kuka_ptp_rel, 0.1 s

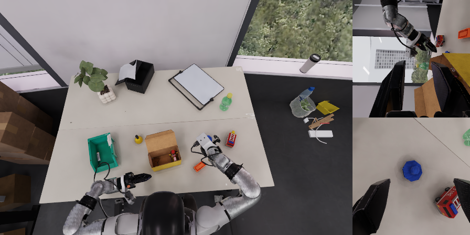R joints -81 -80 74 -16 87 49 -22, 353 -206 116, 67 -3 -74, 46 -77 45, 74. L joints 12 84 3 -24 34 -54 25, 173 85 203, 24 -97 0, -2 -1 -100, 30. Camera 69 -32 1002, 43 -1 -90, -2 -100 0

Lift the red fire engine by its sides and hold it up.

R: PTP_REL {A1 3.66, A2 -0.93, A3 0.05, A4 -0.25, A5 0.05, A6 -5.49, A7 -2.65}
R: GRIP(75.2)
L: GRIP(29.8)
